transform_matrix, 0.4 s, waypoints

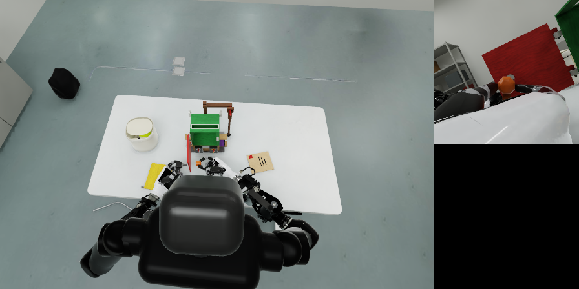R 348 53 103, 7 96 28, 90 6 -43, 20, tips -25 136 200, -32 174 214, -39 127 163, -60 130 156, -82 134 150. L 338 143 96, 38 -61 70, 90 9 -42, 33, tips 28 112 189, 30 181 200, 37 127 148, 58 132 141, 79 136 135. Camera -81 -48 1099, 47 2 -88, 4 -100 -1
right matrix: 0.423 0.903 0.074 0.348 -0.287 0.056 0.956 0.053 0.860 -0.426 0.283 0.103; gripper: 0.020; thumb: -0.025 0.136 0.200; index: -0.032 0.174 0.214; middle: -0.039 0.127 0.163; ring: -0.060 0.130 0.156; little: -0.082 0.134 0.150
left matrix: -0.195 0.905 0.379 0.338 -0.787 0.087 -0.611 0.143 -0.585 -0.417 0.695 0.096; gripper: 0.033; thumb: 0.028 0.112 0.189; index: 0.030 0.181 0.200; middle: 0.037 0.127 0.148; ring: 0.058 0.132 0.141; little: 0.079 0.136 0.135

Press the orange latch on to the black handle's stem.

right matrix: 0.420 0.905 0.073 0.356 -0.291 0.058 0.955 0.059 0.860 -0.422 0.287 0.105; gripper: 0.002; index: -0.032 0.175 0.214
left matrix: -0.190 0.907 0.377 0.348 -0.785 0.090 -0.613 0.140 -0.590 -0.412 0.695 0.104; gripper: 0.016
